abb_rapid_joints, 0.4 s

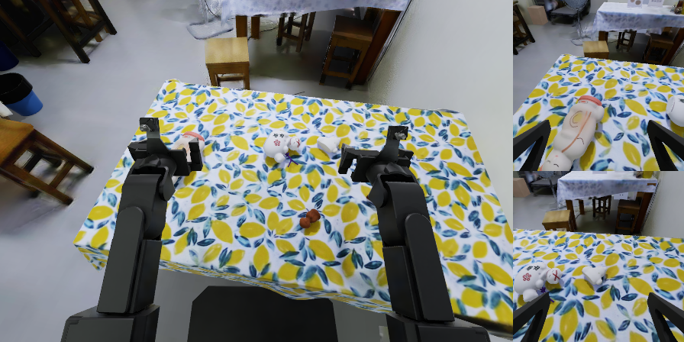R joints 5 4 -2 -105 -6 -1 32, 552 -235 200, 93 -2 -37, -3 -100 -3, 99. L joints -4 -4 0 106 6 1 -33, 559 222 213, 93 -1 -36, 0 -100 2, 99. Torso joints 20. Base. Camera 219 24 646, 52 1 -86, 1 -100 0
T_ROB_R: MoveAbsJ [4.8,4.2,-2.0,-104.8,-5.7,-1.1,31.8], vmax, fine, tool0;
T_ROB_R: g_MoveTo 99.4;
T_ROB_L: MoveAbsJ [-3.5,-4.4,0.4,105.7,5.6,1.0,-33.1], vmax, fine, tool0;
T_ROB_L: g_MoveTo 99.2;
Set_torso [20.0];
Set_base [0.0,0.0,0.0];

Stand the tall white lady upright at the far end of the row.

Set_base [19.4,4.2,0.4];
